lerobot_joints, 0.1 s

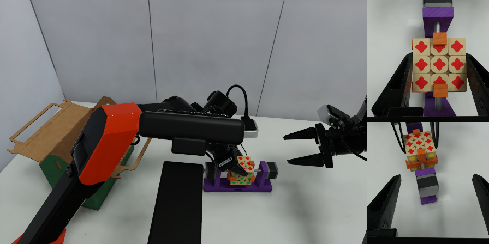R joints -13 116 -95 85 65 -110, 313 -255 154, 10 91 -41, 99 -10 1, 80. L joints -52 131 -120 36 -20 25, 296 -128 100, 9 -69 -72, -99 -13 0, 55. Camera -154 -37 593, 77 10 -63, 13 -99 0
{"right_j1.pos": -13.2, "right_j2.pos": 116.5, "right_j3.pos": -94.7, "right_j4.pos": 84.8, "right_j5.pos": 65.2, "right_j6.pos": -110.5, "right_grip.pos": 85, "left_j1.pos": -52.5, "left_j2.pos": 131.0, "left_j3.pos": -119.8, "left_j4.pos": 36.1, "left_j5.pos": -19.8, "left_j6.pos": 24.5, "left_grip.pos": 58}

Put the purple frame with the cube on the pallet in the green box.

{"right_j1.pos": -13.2, "right_j2.pos": 116.5, "right_j3.pos": -94.7, "right_j4.pos": 84.8, "right_j5.pos": 65.2, "right_j6.pos": -110.5, "right_grip.pos": 85, "left_j1.pos": -52.4, "left_j2.pos": 130.5, "left_j3.pos": -119.9, "left_j4.pos": 38.6, "left_j5.pos": -20.0, "left_j6.pos": 24.5, "left_grip.pos": 16}
